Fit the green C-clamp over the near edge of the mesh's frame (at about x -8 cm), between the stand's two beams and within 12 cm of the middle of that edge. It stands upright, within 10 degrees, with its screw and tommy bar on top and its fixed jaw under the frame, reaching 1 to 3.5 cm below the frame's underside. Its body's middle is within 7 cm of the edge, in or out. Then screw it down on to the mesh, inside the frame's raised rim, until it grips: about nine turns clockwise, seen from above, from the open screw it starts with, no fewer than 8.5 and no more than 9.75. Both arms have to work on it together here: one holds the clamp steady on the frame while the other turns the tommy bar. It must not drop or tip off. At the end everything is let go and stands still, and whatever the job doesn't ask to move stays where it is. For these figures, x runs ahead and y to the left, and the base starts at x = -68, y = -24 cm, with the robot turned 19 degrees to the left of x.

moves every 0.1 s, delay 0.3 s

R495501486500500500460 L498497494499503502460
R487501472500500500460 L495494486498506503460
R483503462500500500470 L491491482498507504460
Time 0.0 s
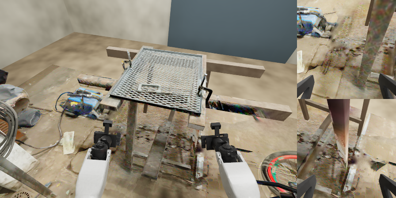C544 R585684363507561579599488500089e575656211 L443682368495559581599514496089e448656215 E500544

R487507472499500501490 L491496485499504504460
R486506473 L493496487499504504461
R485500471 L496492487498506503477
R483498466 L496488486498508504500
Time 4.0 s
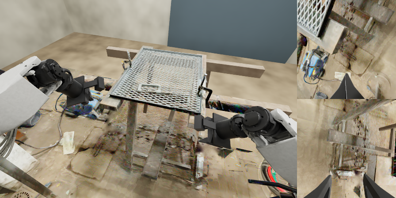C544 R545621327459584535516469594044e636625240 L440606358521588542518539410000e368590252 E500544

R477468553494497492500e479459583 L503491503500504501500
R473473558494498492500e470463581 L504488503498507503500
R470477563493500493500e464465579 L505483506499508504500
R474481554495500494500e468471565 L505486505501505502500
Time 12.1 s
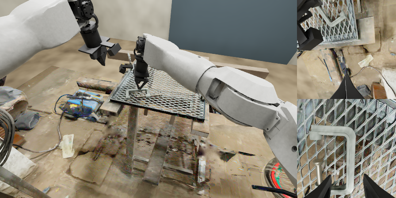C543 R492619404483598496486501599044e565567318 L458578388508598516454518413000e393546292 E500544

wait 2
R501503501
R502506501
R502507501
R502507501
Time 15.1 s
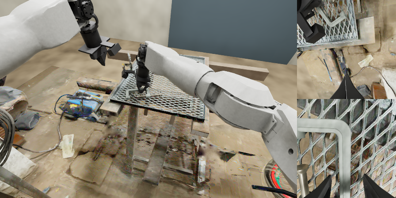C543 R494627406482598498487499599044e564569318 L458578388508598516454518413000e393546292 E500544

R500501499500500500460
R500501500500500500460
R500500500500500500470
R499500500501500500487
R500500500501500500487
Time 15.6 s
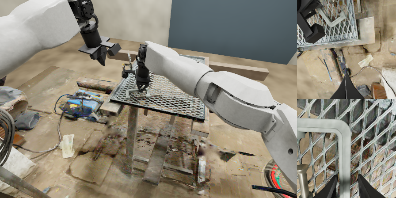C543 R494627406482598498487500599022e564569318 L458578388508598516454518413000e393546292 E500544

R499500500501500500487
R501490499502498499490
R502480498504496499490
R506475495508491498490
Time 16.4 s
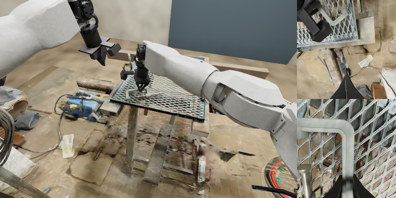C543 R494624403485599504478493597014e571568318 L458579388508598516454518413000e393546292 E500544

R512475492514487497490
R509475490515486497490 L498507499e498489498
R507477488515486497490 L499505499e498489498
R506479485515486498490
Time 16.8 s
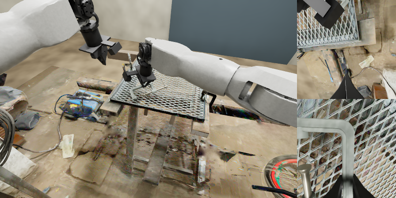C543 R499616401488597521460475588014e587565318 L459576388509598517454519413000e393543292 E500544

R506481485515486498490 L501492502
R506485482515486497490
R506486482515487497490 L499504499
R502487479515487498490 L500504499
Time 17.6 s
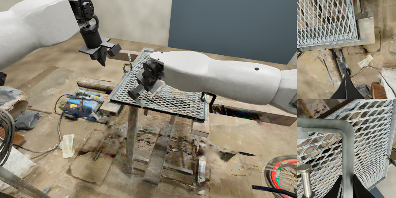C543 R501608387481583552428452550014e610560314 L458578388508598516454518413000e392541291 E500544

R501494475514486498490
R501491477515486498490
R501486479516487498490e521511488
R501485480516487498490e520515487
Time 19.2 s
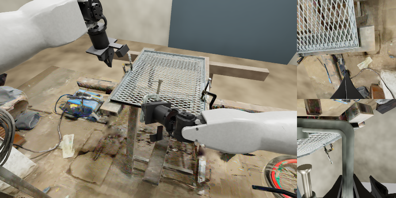C543 R500602352443539572418465455014e638574295 L467578386508598516454518413000e395540294 E500544

R501491494508495500490e508516487 L528495494
R502497495507495500490 L529495493e513490509
R502507492507493498490 L532494493e515489510
R501499494510491499490e509509487 L537490493
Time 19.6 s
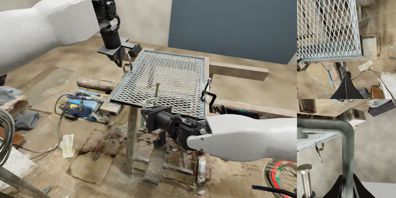C543 R499601348437534570422472443014e641576292 L478577384508598516455518413000e399539297 E500544

R502492500508496501490e506512489 L529493495
R503500502507496501490 L529496492
R502510501508493499490 L531498491
R502506504511492499490 L537498490
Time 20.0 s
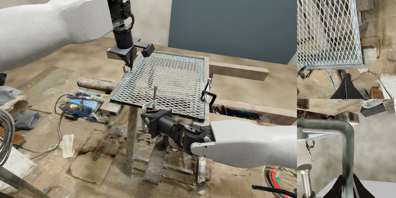C543 R499604345430529566428480433014e644580288 L489575381508599515455517413000e404536301 E500544

R503498506508496500490e504511490 L529498492
R503500505507496500490e503514489 L527502490
R501505504509493501490 L528507488
R502514503509493499490 L530509486
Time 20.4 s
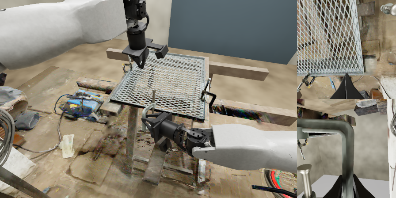C543 R500609344425525561435489425014e646583285 L500575378508599515455517413000e410535305 E500544

R503506506506496500490 L525507487
R502496507505499502490e501509494 L520508489
R500495505504500502490e500511493 L516509491
R501500503 L514508492e507499504
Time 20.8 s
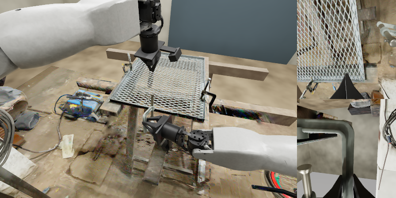C543 R500615345420522556443497418014e646587282 L509576374508598516454518413000e414535307 E500544

R500505499 L514507492e507498504
R499497501 L512505493
R498492504503499502490 L510503495
R498493503503499502490 L508503496
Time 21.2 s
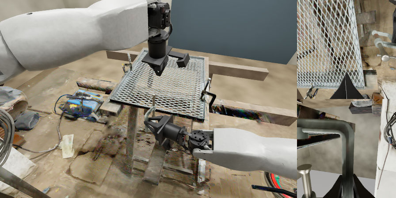C543 R501618346420521556443499418014e647589280 L515580371508598516455518413000e417535309 E500544

R498494502e499507496 L508503495
R499494502e499508496 L508503495
R499495501 L508502495
R499497500 L506502497
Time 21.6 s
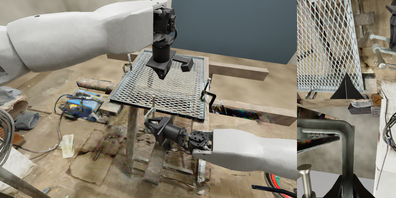C543 R502619347419520555443500418014e646590279 L518581369508598516454518413000e418535310 E500544

R498491502 L504501498
R498490502 L502501499
R498490502
R498490502
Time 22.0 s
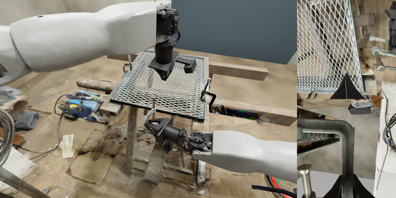C543 R502620346419520555443500418014e646592278 L520582368508598516454518413000e419535310 E500544

R499491502
R499494501
R499496500
hold
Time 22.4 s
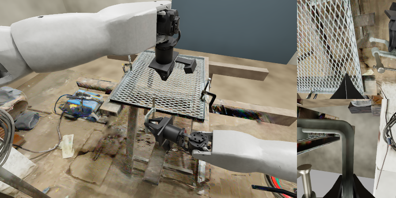C543 R501619347419519556443500418014e646592278 L520582368508598516454518413000e419535310 E500544

hold
hold
hold
R501499503 L501501501
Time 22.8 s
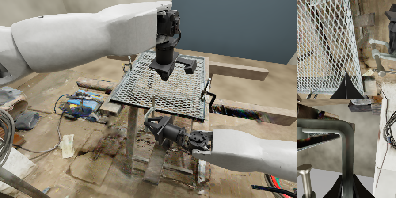C543 R501618347419518556444500417014e646592278 L520582368508598516454518413000e419536310 E500544

R502499506 L501503501
R502499507 L501504501
R503499508 L501505501
R503499508 L500506502
R503500507 L500505501
R503500508 L500505501
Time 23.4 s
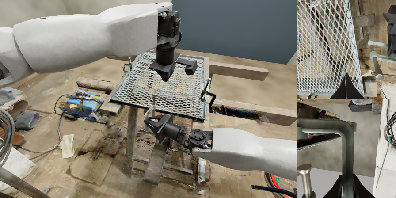C543 R502617348419518556443500418014e646591279 L521583368508598516454518413000e420536311 E500544

R503501508 L501505502
R502501507 L501504502
R502500508 L501505502
R502500507 L500505503
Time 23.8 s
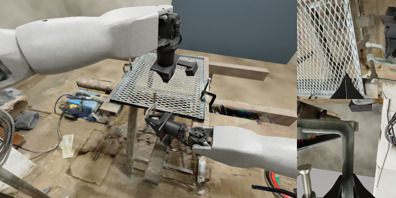C543 R502617351419518556444500417014e646591279 L521584368509598516454518413000e420537311 E500544

R502500507 L499505503
R503500508 L499505503
R503500508 L499506503
R503500507 L499505503
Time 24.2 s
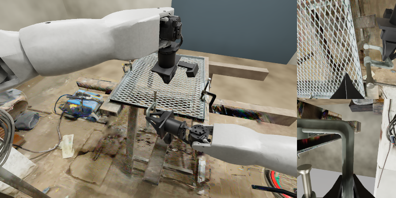C543 R503617353419518556443500417014e646591279 L522586368509598516453518413000e421538311 E500544

R503500508 L499506503
R503501508 L500506503
R502501507 L500505502
R502500507 L500505502e502509501
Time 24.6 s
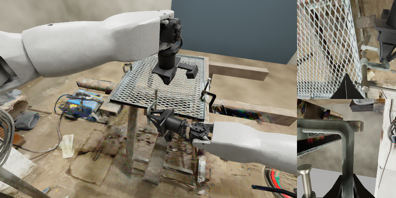C543 R504617355419518556443500417014e646590280 L523587368509598516454518413000e421539311 E500544

R502500508 L500506503e502509501
R503500508 L500507502
R503500508 L500506501
R503500508 L500505502
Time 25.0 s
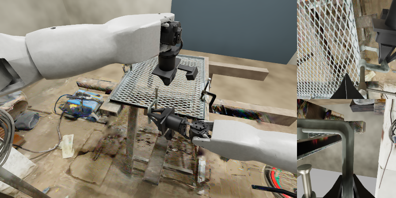C543 R504617358419518556444500417014e645590280 L523589369509598517454519414000e422540312 E500544

R503500507 L499505501
R503500508 L499506501
R502500508 L499506502
R503500508 L500505503
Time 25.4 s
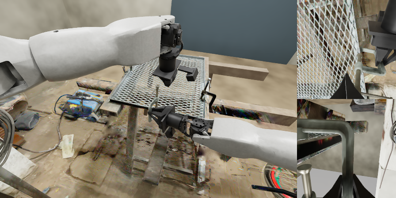C543 R505617360419518556444500417014e645590281 L523591369509598516454519413000e422542312 E500544

R503498508 L500506503
R502497507 L500506503
R502498507 L499505502
R501496504 L500506502
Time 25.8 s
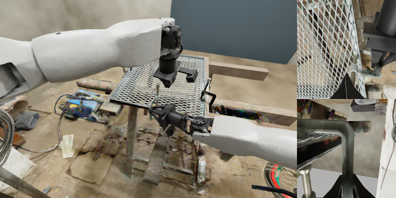C543 R506617362419518556444500417014e645589281 L524592369509598516454518413000e422543312 E500544

R501495502 L500506503e502509501
R501496501 L500505503e502508501
R501498501 L499505501
R501498500 L498502500
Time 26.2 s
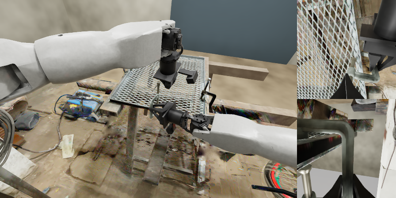C543 R506616364419518556443500418014e645589282 L524594370508598516454519413000e423544312 E500544

R501498500
hold
hold
hold
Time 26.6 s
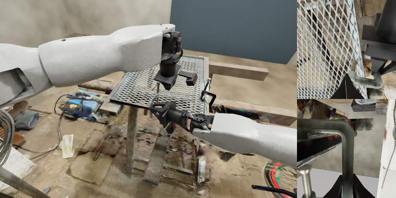C543 R506616364419518556443500418014e645589282 L524596370509598516454518413000e423546312 E500544

L492500493
L485500485
L471500486
L460500493
L459499512
L462499529
L483499541
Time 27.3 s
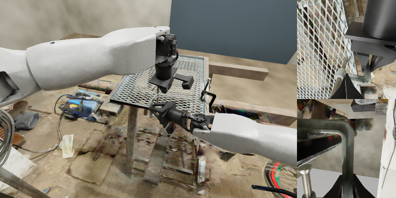C543 R506616364419518556443500418014e645589282 L519596366509598516453518414000e418546310 E500544

L502500545
L529501531e537506520
L548501515e543507521
L550502488
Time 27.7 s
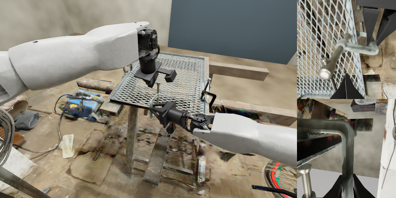C543 R506616364419519556443500418014e645589282 L507596377509598515454517413000e413546307 E500544

L543504470
L518503458
L496503455
L470502469
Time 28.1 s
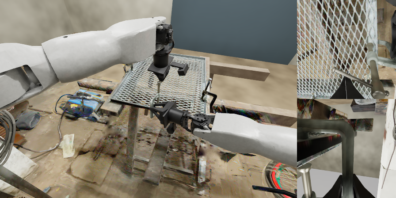C543 R507616364419519556443500418014e645588282 L521595381508598517455519413000e424547313 E500544

L453502485
L453502510
L458502528
L482502540
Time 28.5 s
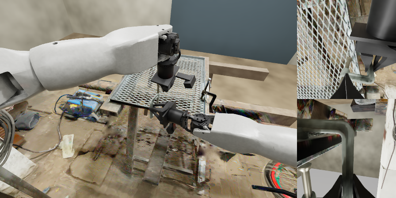C543 R507616364419518555444500417014e645589282 L520595367509598517452519414000e419547310 E500544

L503503543
L530503530
L548502515
L548502489
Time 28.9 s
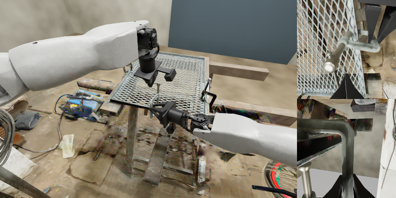C543 R507616364419518556444500417014e645589282 L507595377508598516454518413000e413548307 E500544

L543502471
L518503458
L496502455
L470502468
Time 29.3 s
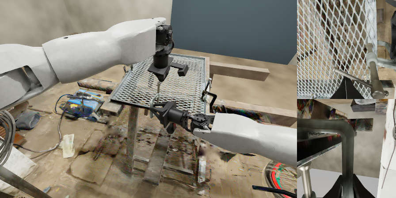C543 R507616364419518556443500418014e645588282 L521595381508598517455519413000e424548313 E500544

L453502485
L453502510
L458502528
L483502540
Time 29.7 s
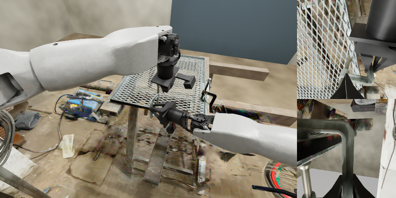C543 R507616364419518556444500417014e645589282 L520596366509598517452519414000e419548310 E500544

L504503544
L530503530
L547502514
L548502489
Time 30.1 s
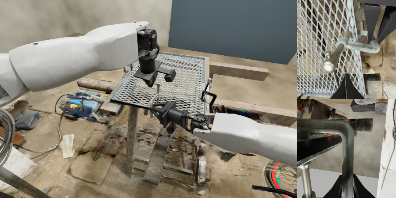C543 R507616364419518556443500418014e645589282 L507596377508598516454518413000e413548307 E500544

L543502471
L518502458
L497502455
L470502469
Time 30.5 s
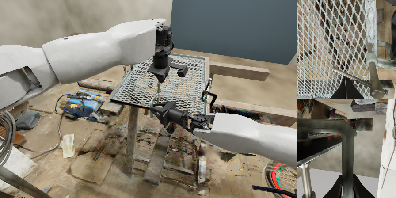C543 R507616364419518556443500418014e645588282 L520596381508598517455519413000e424548313 E500544

L453502485
L453502510
L458502528
L482502541
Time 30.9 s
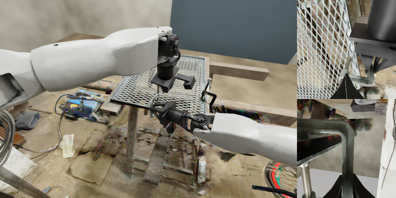C543 R507616364419518556443500418014e645589282 L520596367509598517452520414000e419548310 E500544

L503502543
L527502530
L542502516
L541502500
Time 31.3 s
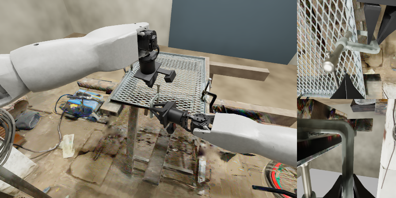C543 R507616364419518556443500418014e645589282 L506596377508598516454518413000e413548307 E500544

L535502490
L519503491
L508502496
L502502499
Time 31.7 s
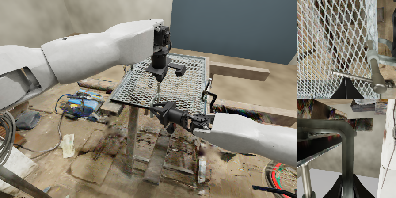C543 R507616364419518556443500418014e645588282 L518596384508598516454518413000e425548313 E500544

L500502499
L500502499
hold
hold
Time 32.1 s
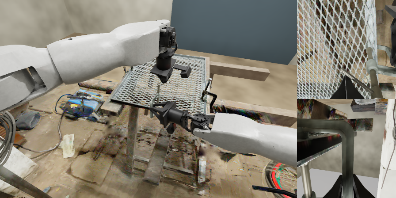C543 R507616364419518556443500418014e645588282 L522597382508598517454518413000e427548314 E500544

L506501490
L511501481
L505501470
L497501463
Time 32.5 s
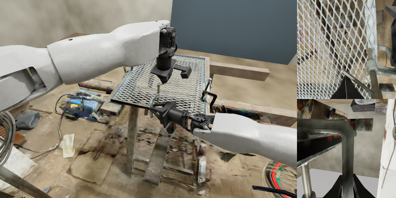C543 R507616364419518556443500418014e645588282 L522597382508598517454519413000e426548314 E500544

L475501469
L458501479
L451501503
L453501522
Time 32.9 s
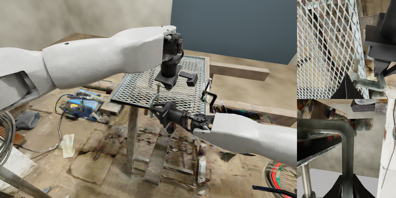C543 R507616364419518556443500418014e645589282 L525597370509598517453520414000e423549312 E500544

L473500539
L491500546
L519500539
L541500525
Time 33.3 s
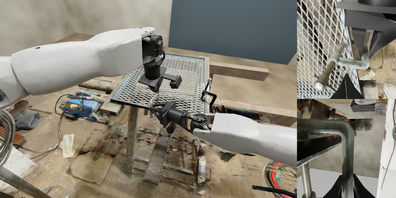C543 R507616364419518556443500418014e645589282 L509598371509598516453518414000e413549307 E500544

L548500500
L547499480
L525499463
L506500456
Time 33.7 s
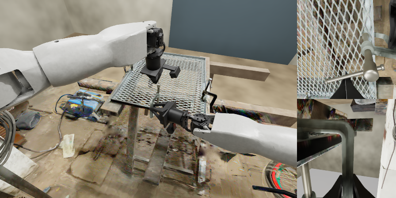C543 R507616364419518556443500418014e645588282 L514598384508598516455518412000e421549311 E500544

L479500464
L458500479
L451500504
L452500523
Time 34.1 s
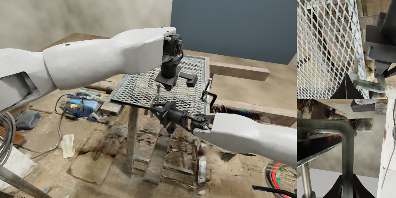C543 R507616364419518556443500418014e645588282 L525598369509598517453519414000e423549312 E500544

L473500539
L492500546
L519500538
L541499525
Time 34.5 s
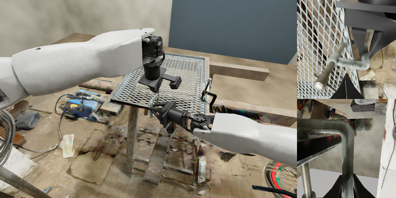C543 R507616364419518556443500418014e645589282 L509598371509598516453518414000e413549307 E500544

L549499499
L548499480
L525500463
L506500457
